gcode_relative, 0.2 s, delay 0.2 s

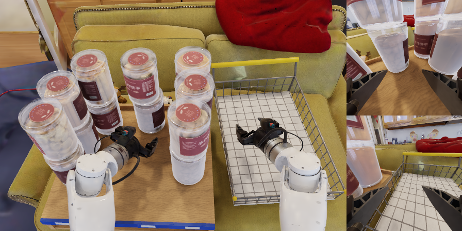R 641 -228 168, 89 30 -34, 32 -95 0, 87. L 598 147 174, 80 -38 -46, -47 -88 -10, 87. Camera 4 -1 966, 65 4 -76, 1 -100 -4

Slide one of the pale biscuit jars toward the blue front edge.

T1 G91 G1 X-15.0 Y14.1 Z-1.7 A0.1 B0.0 C3.5 S78.2
T2 G91 G1 X-5.6 Y-3.8 Z-3.7 A-1.5 B-1.2 C-3.2 S79.1
